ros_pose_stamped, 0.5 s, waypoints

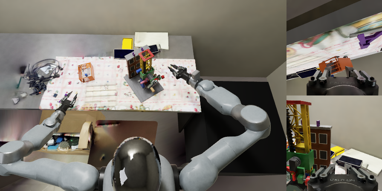R 688 -214 208, 75 59 -30, 63 -78 2, 25. L 580 472 51, 92 -26 -31, 34 91 24, 37. Camera -1 -19 1221, 43 -1 -90, -2 -100 0
right_pose: {position: {x: 0.6877, y: -0.2140, z: 0.2076}, orientation: {x: -0.757, y: -0.275, z: -0.562, w: 0.188}}
right_gripper: {position: 0.0246}
left_pose: {position: {x: 0.5799, y: 0.4718, z: 0.0508}, orientation: {x: 0.210, y: 0.781, z: -0.007, w: 0.588}}
left_gripper: {position: 0.0372}

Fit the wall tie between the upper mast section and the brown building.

right_pose: {position: {x: 0.6876, y: -0.2140, z: 0.2075}, orientation: {x: -0.758, y: -0.275, z: -0.562, w: 0.188}}
right_gripper: {position: 0.0252}
left_pose: {position: {x: 0.5435, y: 0.5614, z: 0.0323}, orientation: {x: 0.126, y: 0.825, z: -0.093, w: 0.544}}
left_gripper: {position: 0.0376}
